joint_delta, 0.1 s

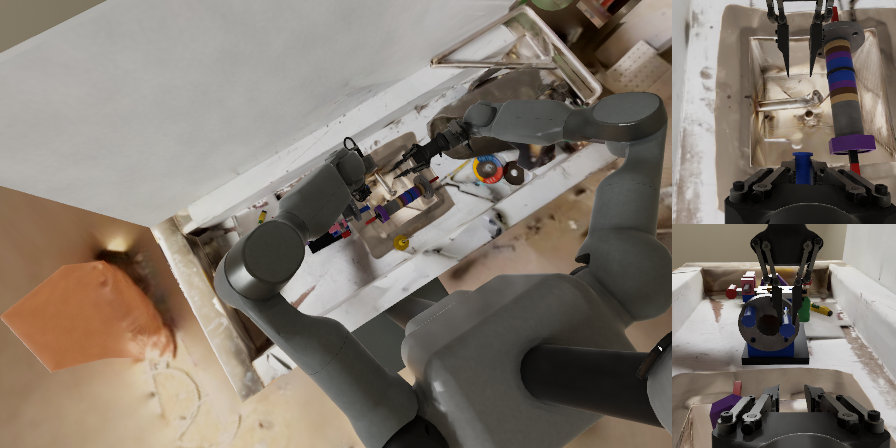R joints 18 34 -99 70 73 36 -56, 459 -168 127, 4 90 -42, 100 -4 0, 27. L joints 137 79 -75 -85 -76 26 27, 461 -52 144, -1 -34 -94, -100 4 0, 16. Camera 264 182 1069, 16 -9 -98, -52 -85 0

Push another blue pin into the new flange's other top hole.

R500500500500500500500501 L498497502496501499500498
